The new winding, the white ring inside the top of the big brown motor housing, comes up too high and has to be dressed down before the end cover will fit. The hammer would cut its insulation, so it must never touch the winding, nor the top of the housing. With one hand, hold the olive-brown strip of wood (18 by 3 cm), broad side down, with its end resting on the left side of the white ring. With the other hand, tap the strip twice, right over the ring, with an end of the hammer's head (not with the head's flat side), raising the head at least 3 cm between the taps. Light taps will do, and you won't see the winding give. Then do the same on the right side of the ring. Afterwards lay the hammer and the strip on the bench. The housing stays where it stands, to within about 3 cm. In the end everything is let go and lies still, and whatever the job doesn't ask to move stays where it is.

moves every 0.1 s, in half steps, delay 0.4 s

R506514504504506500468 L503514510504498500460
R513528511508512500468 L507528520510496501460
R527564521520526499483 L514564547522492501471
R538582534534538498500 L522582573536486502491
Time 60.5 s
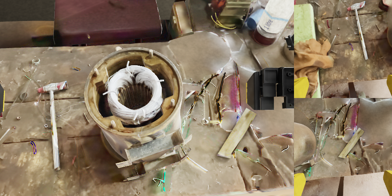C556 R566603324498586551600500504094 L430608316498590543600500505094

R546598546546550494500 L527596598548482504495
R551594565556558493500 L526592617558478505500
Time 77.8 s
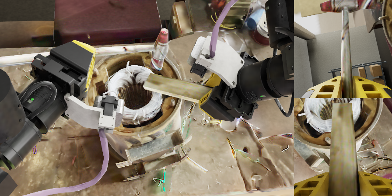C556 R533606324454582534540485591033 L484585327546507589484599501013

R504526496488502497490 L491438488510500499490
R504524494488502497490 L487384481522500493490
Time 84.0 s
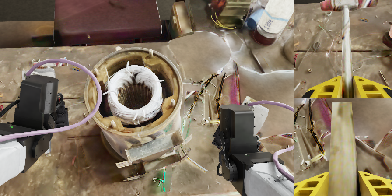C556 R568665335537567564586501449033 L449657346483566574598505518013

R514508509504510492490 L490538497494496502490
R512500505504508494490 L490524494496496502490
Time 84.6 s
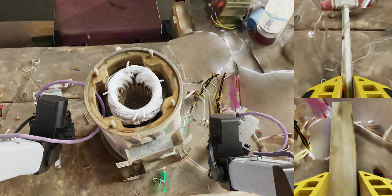C556 R569678338542567561583499444033 L449676347484570569598503520013

R510498497502506494490 L489516489494496504490
R510498497502506494490 L491516490494496504490
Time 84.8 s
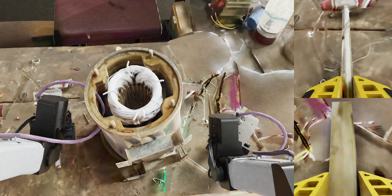C556 R569678338542567562583499444033 L449676347484570570598502520013

R508498496502506496490 L491512490496498504490
R506498496 L490508492
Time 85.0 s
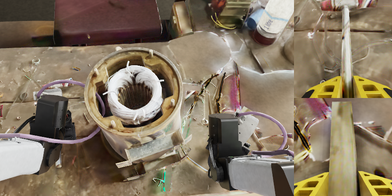C556 R569678338542567562583499444033 L449676347484569570598502520013

R504498498 L492506492
L494506492
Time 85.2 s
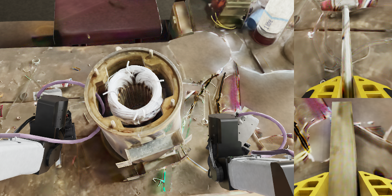C556 R570678338543566561582499443033 L449677347484570570598502520013

L496506492
L498506492
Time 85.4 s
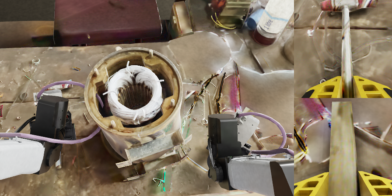C556 R570678338545566561582498442033 L449677347484570569598503521013

R500502496 L500504494
hold
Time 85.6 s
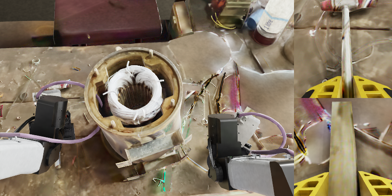C556 R571678338545565561581498442033 L448677347483570569598503521013

hold
hold
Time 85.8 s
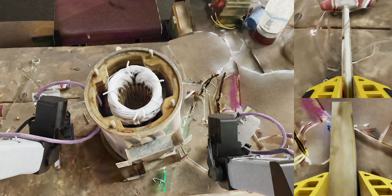C556 R571677338546565561581498441033 L448677346482570569598503522013

hold
R500498500500500500520 L500500498498500500522
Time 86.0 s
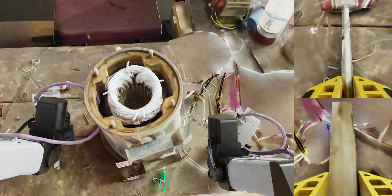C556 R571678338546565561581498441033 L448678346482571569598504522013

R498498500500500500520 L500498498498500500522
R500488500500500500518 L502490498498500500518
R500480500 L502486494
R498442500 L502450492
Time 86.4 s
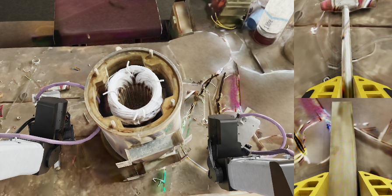C556 R571678338546565561581498441033 L448678346482570569598504522015

R500408502 L502422492492502500500
R498388504 L504404492492502500500
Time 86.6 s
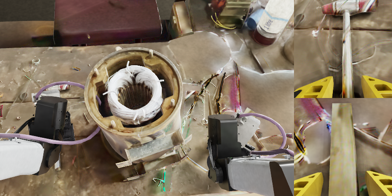C556 R571678337546565561581498441051 L448677347481569570597504522034

R498390502 L503408486488502499500
R501442488488500499500 L501462474480502501500
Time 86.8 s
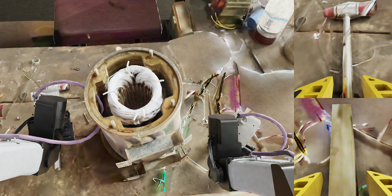C556 R571677337546565561581498441052 L448675347481568571597503523034

R501486482484500497500 L500508468474502503500
R501510482484498497500 L500536468474502503500
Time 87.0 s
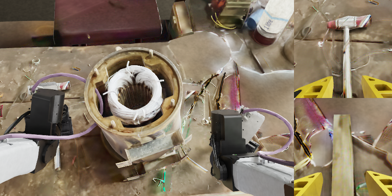C556 R571668338545563563581500441052 L448666349482566573597502523034

R501506488488498499500 L499536472478502501500
R500502496494498500500 L501528480482502501500
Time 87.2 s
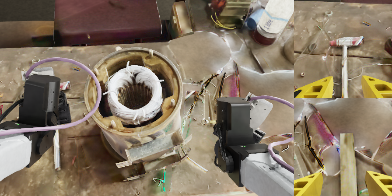C556 R571658340545561565581503441052 L448655351482563576597500523034

R498498498 L503526482484502501500
R498494502 L503522486486502499500
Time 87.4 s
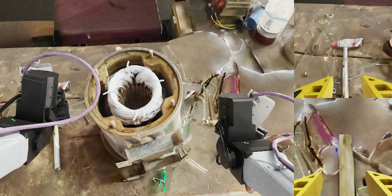C556 R571657339545563563581500441052 L448654349482564574597501523034

R498492504 L503516490490502499500
R498492506 L502510496494502500500
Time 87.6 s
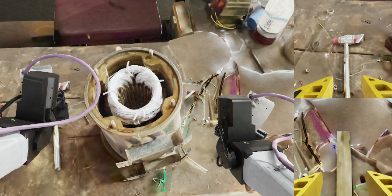C556 R571658338546564561581498441052 L448655348481566573597502523034

R498494506 L506506500
R498496504 L504500502
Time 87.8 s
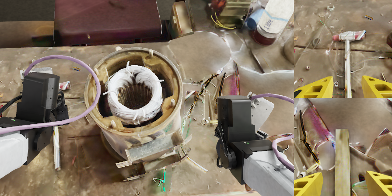C556 R571659337546565560581497441052 L447656347481568571597503523034

L502498502
R498498502
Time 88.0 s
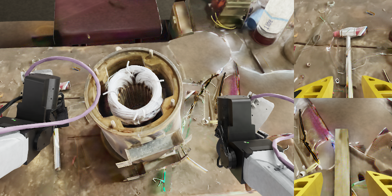C556 R571658337546565560581497441052 L447657346481570569597504523034

hold
hold
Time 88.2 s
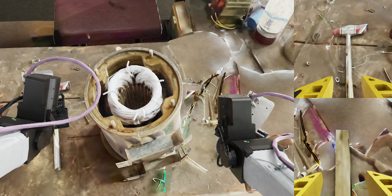C556 R571658337546565560581497441052 L447658346481571568597505522034

hold
hold
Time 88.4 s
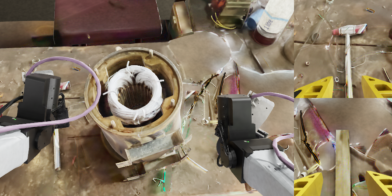C556 R571658337546565560581497442052 L448658346481571568597504522034

hold
hold
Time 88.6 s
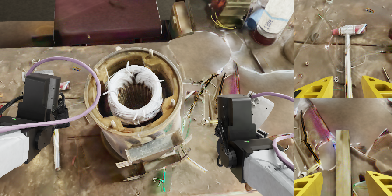C556 R571658337545565561581498442052 L448658346482571568597504522034

hold
hold
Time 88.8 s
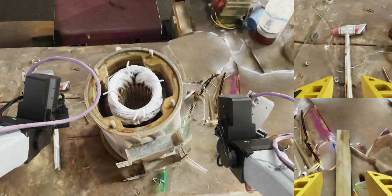C556 R571658337545565561581498442052 L448658346482571568598504522034

hold
hold
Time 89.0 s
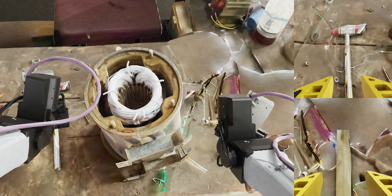C556 R571658337545565561581498442052 L448658346482571568598504522034

hold
hold
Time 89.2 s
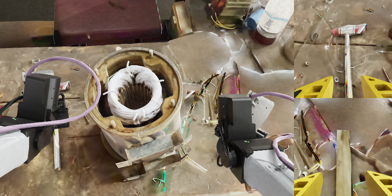C556 R571658338545565561581498442052 L448658346482571568598504522034

hold
hold
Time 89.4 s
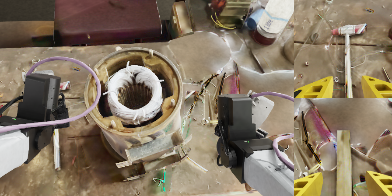C556 R571658338545565561581498442052 L448658346482571568598504522034

done
